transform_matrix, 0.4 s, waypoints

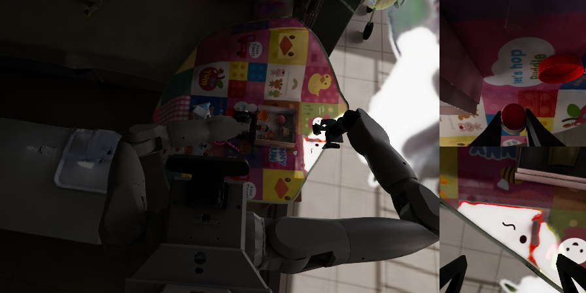R 483 -483 148, -2 26 -97, 100 9 0, 89. L 606 -122 89, 59 -8 -80, 11 99 -2, 23. Camera -18 -38 1322, 35 2 -94, 6 -100 0
right matrix: -0.082 0.996 -0.025 0.483 0.963 0.086 0.256 -0.483 0.257 -0.003 -0.966 0.148; gripper: 0.089
left matrix: -0.801 0.109 0.589 0.606 0.076 0.994 -0.080 -0.122 -0.594 -0.020 -0.804 0.089; gripper: 0.023

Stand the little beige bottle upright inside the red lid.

right matrix: -0.079 0.997 -0.022 0.483 0.964 0.082 0.254 -0.483 0.255 -0.001 -0.967 0.149; gripper: 0.090
left matrix: -0.808 0.122 0.577 0.599 0.097 0.993 -0.073 -0.120 -0.581 -0.003 -0.814 0.078; gripper: 0.000
